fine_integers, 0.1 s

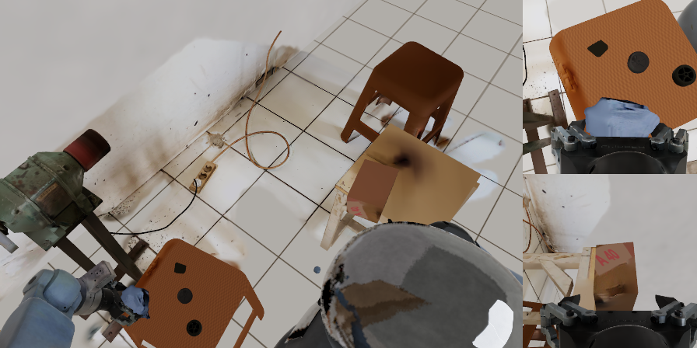R 99 -434 573, 80 -60 0, 0 0 100, 102. L 507 153 546, -8 -30 -95, -97 24 0, 87. Camera 80 151 1594, 33 -42 -84, -78 -62 0
9856,-43404,57283,14449,7223,7189,10179,50715,15273,54551,17715,-22731,2745,8702

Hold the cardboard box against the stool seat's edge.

9842,-43456,57313,14442,7224,7192,10278,50730,15060,54639,17699,-22713,2806,8532
